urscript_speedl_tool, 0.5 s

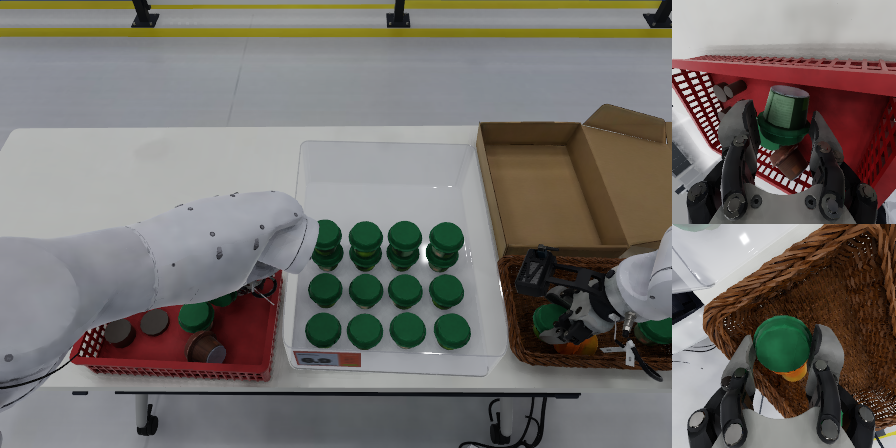R 328 701 303, -28 95 15, 51 1 86, 59. L -200 710 379, -45 87 19, 87 48 -12, 54. Camera 773, -1 82 57, 100 2 0

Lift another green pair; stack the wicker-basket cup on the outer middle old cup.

speedl(in_tool([0.077, -0.011, -0.120, -0.05, 0.02, 0.10]), a=5) # right
rq_move(153) # right
speedl(in_tool([0.003, -0.026, -0.062, -0.23, -0.09, -0.30]), a=5) # left
rq_move(161) # left
